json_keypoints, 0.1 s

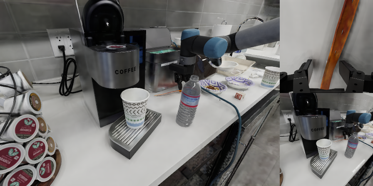R 744 51 18, 0 -11 -99, 100 1 0, 42. Camera 333 630 357, 72 -50 -48, -56 -83 1
{"arm": {"points": [744.2, 63.9, 137.7, 713.4, 50.4, 18.4, 775.3, 51.2, 18.5]}}

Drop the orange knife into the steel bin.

{"arm": {"points": [742.7, 53.2, 140.2, 731.6, 54.4, 20.2, 753.4, 52.4, 20.2]}}
